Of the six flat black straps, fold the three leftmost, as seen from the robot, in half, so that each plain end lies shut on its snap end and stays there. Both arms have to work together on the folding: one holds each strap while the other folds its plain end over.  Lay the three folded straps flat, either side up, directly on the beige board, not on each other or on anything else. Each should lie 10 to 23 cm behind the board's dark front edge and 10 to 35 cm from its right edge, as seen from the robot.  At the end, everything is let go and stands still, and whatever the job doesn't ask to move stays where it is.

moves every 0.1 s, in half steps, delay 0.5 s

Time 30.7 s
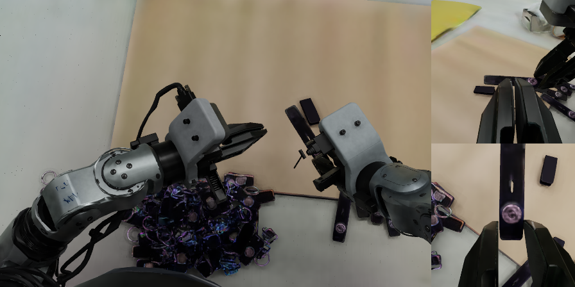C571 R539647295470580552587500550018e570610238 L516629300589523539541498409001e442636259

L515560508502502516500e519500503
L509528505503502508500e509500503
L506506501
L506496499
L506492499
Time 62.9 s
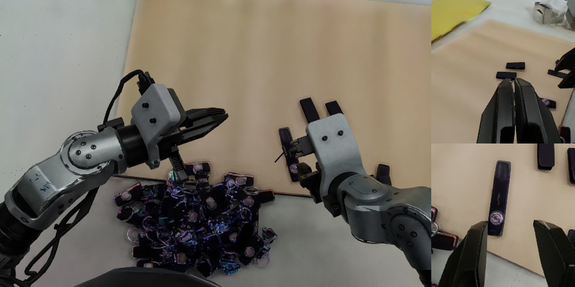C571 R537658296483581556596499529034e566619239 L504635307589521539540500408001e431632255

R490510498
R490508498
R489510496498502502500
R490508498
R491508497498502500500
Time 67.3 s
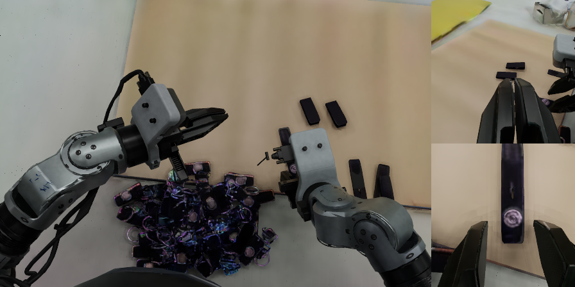C571 R533670296489582556598501518034e562627238 L504635307589521539540500408001e431632255

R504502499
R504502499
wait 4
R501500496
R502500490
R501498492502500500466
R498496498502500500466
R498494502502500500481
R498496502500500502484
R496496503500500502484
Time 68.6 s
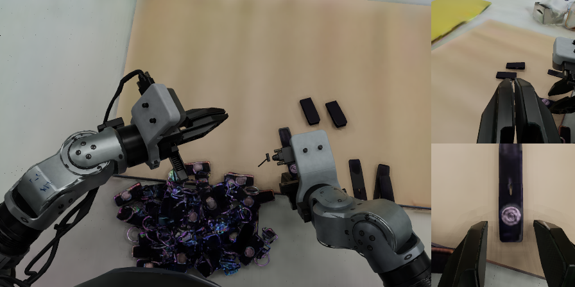C571 R534671295490583555598500518034e562627238 L504635307589521539540500408001e431632255

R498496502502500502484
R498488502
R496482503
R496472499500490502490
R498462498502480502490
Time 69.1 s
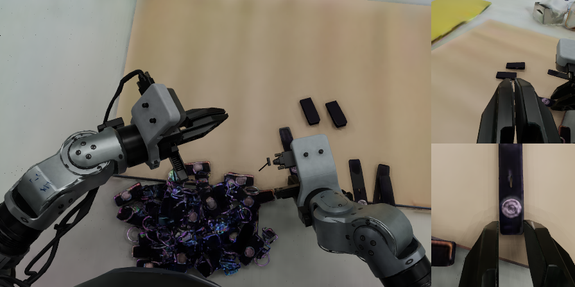C571 R534671294491583555598500518017e562627237 L504635307589521539540500408001e431632255

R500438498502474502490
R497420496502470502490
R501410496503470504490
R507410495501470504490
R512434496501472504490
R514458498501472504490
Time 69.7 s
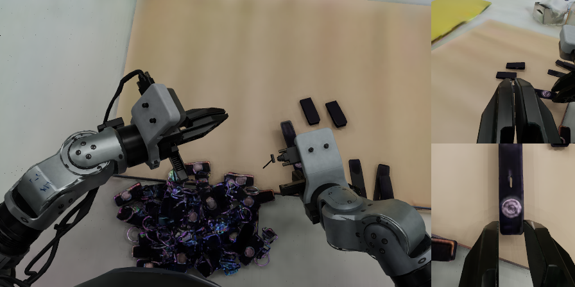C571 R535666295487581557597499523017e564624238 L504635307589521539540500408001e431632255

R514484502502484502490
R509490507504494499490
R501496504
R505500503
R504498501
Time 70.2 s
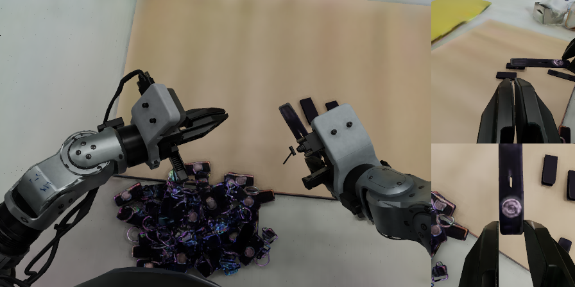C571 R537648295472580554589501545017e569612239 L504635307589521540540500408001e431632255

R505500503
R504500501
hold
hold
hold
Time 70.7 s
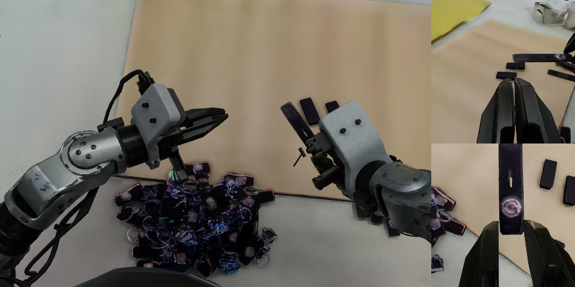C571 R538646296469579553587501549017e570610238 L504635307589521540540500408001e431632255

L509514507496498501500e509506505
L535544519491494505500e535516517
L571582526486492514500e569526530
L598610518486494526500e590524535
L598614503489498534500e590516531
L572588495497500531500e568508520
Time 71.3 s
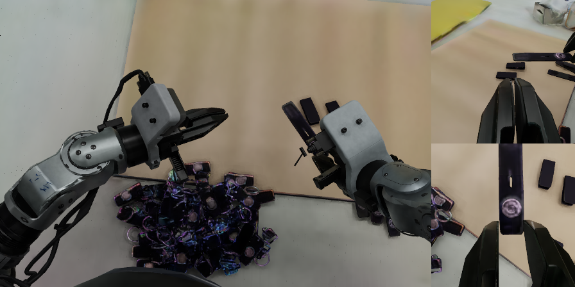C571 R539646296470579553587500549017e570610238 L504635307589521539540500409001e433632256

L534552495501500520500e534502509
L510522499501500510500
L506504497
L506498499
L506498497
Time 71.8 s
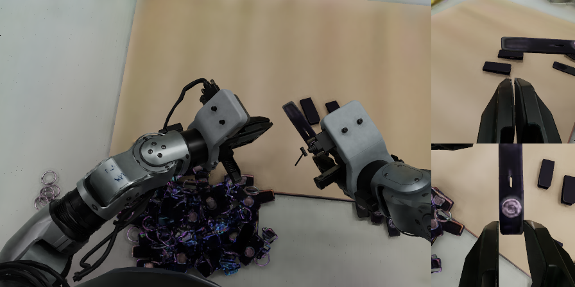C571 R539646296470579553587500549017e570610238 L521651310585534540543497410001e446636261

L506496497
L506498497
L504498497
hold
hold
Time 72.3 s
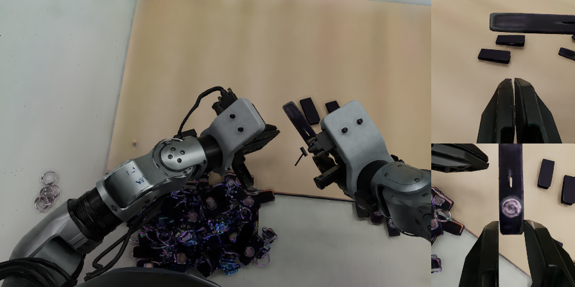C571 R539646296470579553587500549017e570610238 L523656310583540540544499410001e450636262

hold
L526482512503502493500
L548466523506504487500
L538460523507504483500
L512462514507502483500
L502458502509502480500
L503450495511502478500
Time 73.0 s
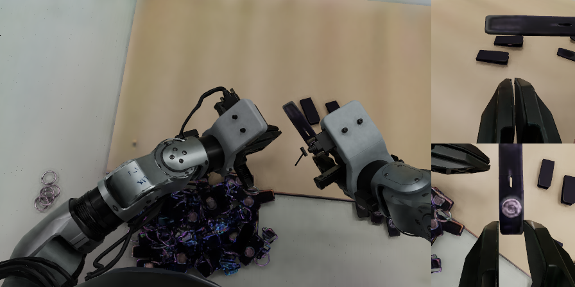C571 R539646296470579553587500549017e570610238 L524655310583539540543500410001e450636262

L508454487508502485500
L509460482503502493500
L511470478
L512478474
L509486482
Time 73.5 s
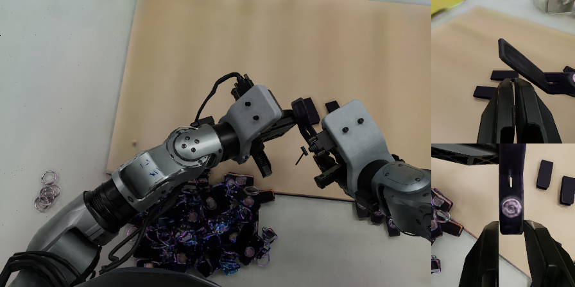C571 R539646296470579554587500549017e570610238 L531647312588527539541500409001e455635264

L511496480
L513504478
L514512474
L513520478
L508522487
